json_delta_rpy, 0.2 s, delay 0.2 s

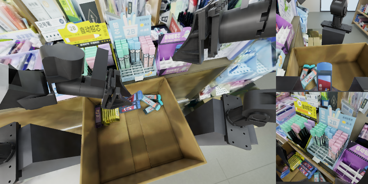R 174 -183 318, 57 63 -52, 69 -72 -11, 55. L 108 -15 194, -7 -91 -41, -100 6 5, 27. Camera -42 -28 519, 48 -7 -88, -14 -99 0

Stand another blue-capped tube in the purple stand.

{"right": {"position": {"x": -16.6, "y": 16.3, "z": -1.4}, "rotation": {"roll": 2.0, "pitch": -2.7, "yaw": 7.6}, "grip": 0.76}, "left": {"position": {"x": 2.0, "y": -1.0, "z": 6.5}, "rotation": {"roll": -2.3, "pitch": 0.0, "yaw": -1.0}, "grip": 0.23}}
